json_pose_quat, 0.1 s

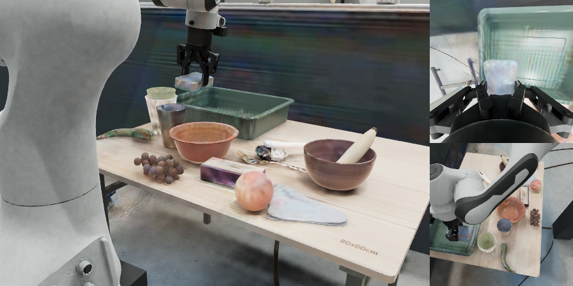R 715 255 138, 2 16 -99, -3 -99 -16, 59. Camera -266 -377 363, 81 47 -35, 50 -87 0
{"arm": {"position": [0.715, 0.255, 0.138], "rotation": [0.078, -0.997, 0.017, -0.007], "gripper": 0.059}}

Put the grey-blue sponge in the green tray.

{"arm": {"position": [0.735, 0.266, 0.113], "rotation": [0.098, -0.995, 0.035, -0.001], "gripper": 0.019}}
